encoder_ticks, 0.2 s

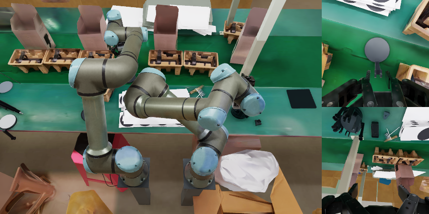R joints -27 -148 114 -23 -40 -133, 323 -282 412, 84 -3 -54, 0 100 -5, 88. L joints 89 -58 75 -108 -92 -16, 699 283 130, -2 -3 -100, -26 96 -2, 36. Camera -338 6 1197, 53 2 -85, 3 -100 -1
1743,365,3345,1783,1595,533,88,3057,1393,2907,823,1002,1870,36

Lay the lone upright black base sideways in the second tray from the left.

1743,365,3345,1783,1595,533,88,3060,1407,2925,795,995,1874,36
